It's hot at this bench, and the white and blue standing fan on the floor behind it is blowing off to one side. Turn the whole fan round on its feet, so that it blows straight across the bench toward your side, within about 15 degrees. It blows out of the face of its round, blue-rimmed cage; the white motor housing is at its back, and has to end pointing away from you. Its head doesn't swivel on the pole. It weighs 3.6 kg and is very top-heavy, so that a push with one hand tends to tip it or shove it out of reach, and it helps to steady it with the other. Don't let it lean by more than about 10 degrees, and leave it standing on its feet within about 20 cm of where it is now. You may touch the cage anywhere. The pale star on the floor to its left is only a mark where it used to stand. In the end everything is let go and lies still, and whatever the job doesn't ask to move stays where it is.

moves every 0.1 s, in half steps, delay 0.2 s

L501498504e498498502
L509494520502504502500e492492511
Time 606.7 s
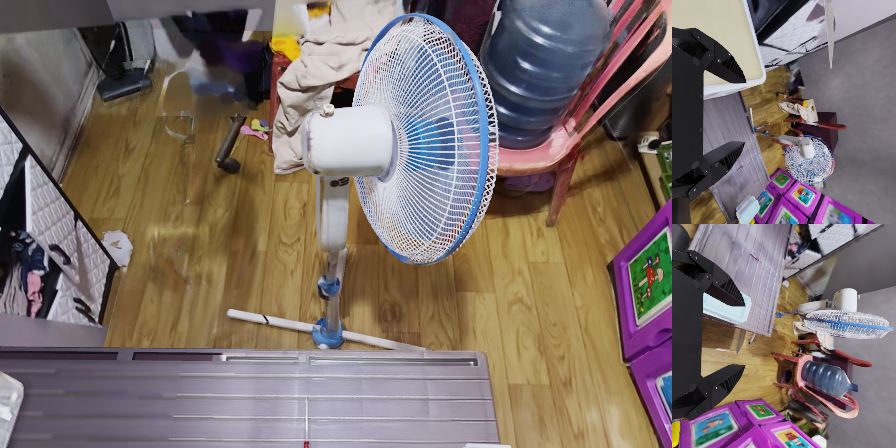C556 R582673280480557580597501523094e572637151 L385608279529556577594500465095e377616173

L520488540506510503500e482486521
L533482560508516503500e476478535
L542478576508520503500e470470548
L558478591510524504500e466464559
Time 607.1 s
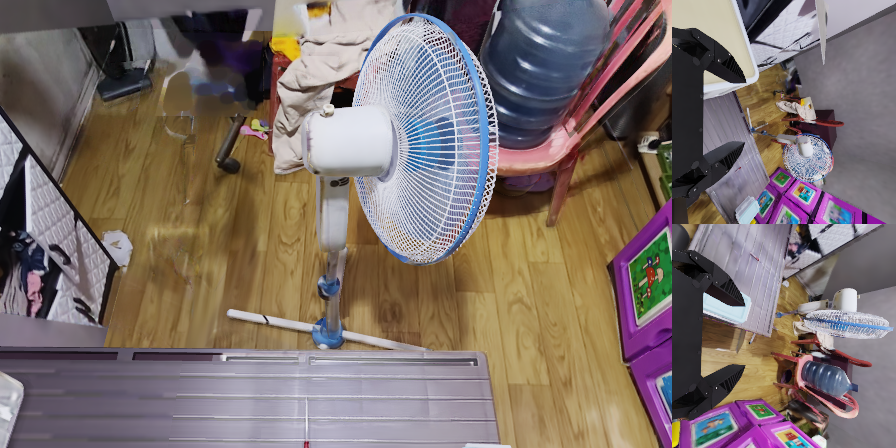C556 R582673280480557580597501523094e572637151 L387605285532554578592503461095e375614177

L572478603512526502500e466460569
L589480612511526498500e466456582
L602484618511524494500e470452594
L616492622510524491500e477452604
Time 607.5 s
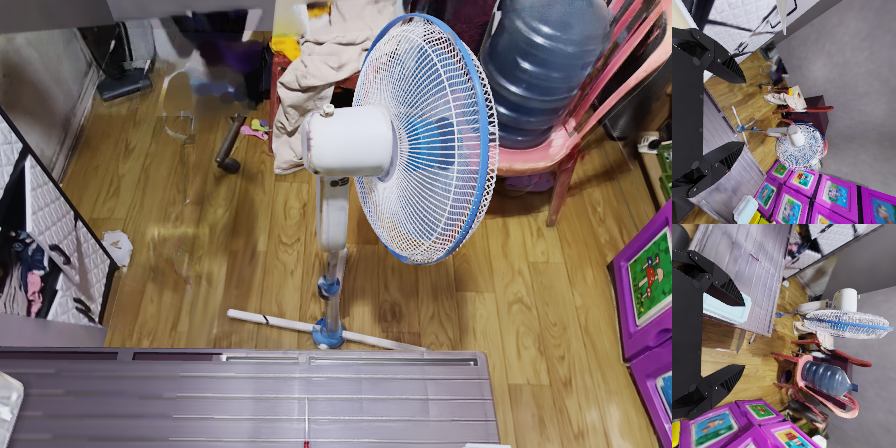C556 R582673280480557580597501523094e572637151 L400600304543548576584509447095e368606189

L626502622508522489500e485452613
L634514620506518487500e496454621
L637528616502512486500e508458625
L638542612498508486500e521460629
